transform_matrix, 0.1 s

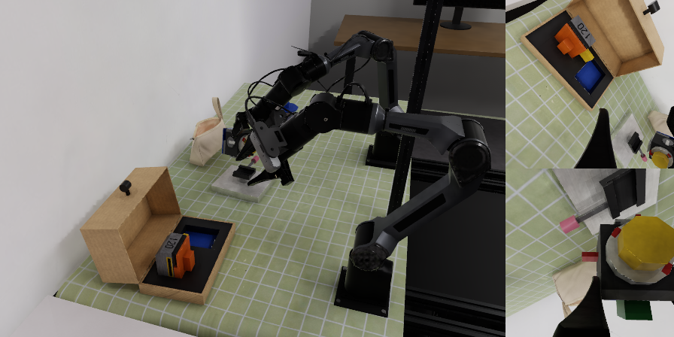R 392 -47 158, 60 -6 -80, 47 84 29, 68. L 264 303 259, 73 6 -68, 61 -52 60, 53. Camera 0 1059 745, 27 -81 -52, -95 -32 0
right matrix: -0.647 0.467 0.602 0.392 0.543 0.837 -0.065 -0.047 -0.535 0.285 -0.795 0.158; gripper: 0.068
left matrix: 0.315 0.609 0.728 0.264 0.855 -0.516 0.061 0.303 0.412 0.603 -0.683 0.259; gripper: 0.053

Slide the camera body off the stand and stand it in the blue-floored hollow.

right matrix: -0.546 0.608 0.576 0.379 0.732 0.681 -0.026 -0.057 -0.408 0.408 -0.817 0.173; gripper: 0.027
left matrix: 0.316 0.609 0.728 0.264 0.855 -0.515 0.060 0.302 0.412 0.603 -0.683 0.259; gripper: 0.054
